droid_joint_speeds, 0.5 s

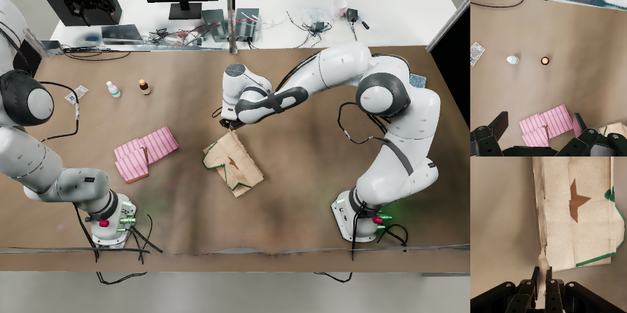R joints 20 30 39 -109 -21 132 -142, 348 -1 126, -3 6 -100, -50 87 6, 11. L joints 0 2 -6 -83 -1 89 -13, 574 470 500, 6 -3 -100, 11 -99 4, 88. Camera -267 -25 1099, 43 1 -90, -1 -100 -2

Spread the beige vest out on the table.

[0.02, -0.02, -0.02, 0.00, 0.02, 0.00, -0.01, 1.00, 0.00, 0.00, 0.00, 0.00, 0.00, 0.00, 0.00, 0.00]
